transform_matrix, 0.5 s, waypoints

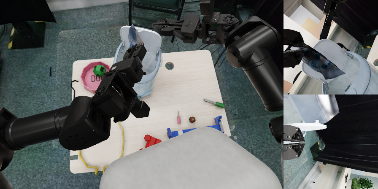R 606 -61 352, 44 83 -34, 88 -47 1, 0. L 491 10 406, 86 -33 -38, 8 83 -55, 5. Camera 153 33 914, 31 -3 -95, -9 -100 0
right matrix: 0.155 0.882 0.445 0.606 0.307 -0.471 0.827 -0.061 0.939 0.009 -0.344 0.352; gripper: 0.000
left matrix: -0.501 0.079 0.862 0.491 -0.441 0.834 -0.332 0.010 -0.745 -0.546 -0.383 0.406; gripper: 0.005

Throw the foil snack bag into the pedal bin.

right matrix: 0.156 0.882 0.444 0.606 0.307 -0.471 0.827 -0.061 0.939 0.008 -0.344 0.352
left matrix: -0.501 0.085 0.861 0.489 -0.431 0.838 -0.334 0.007 -0.750 -0.539 -0.383 0.347; gripper: 0.000
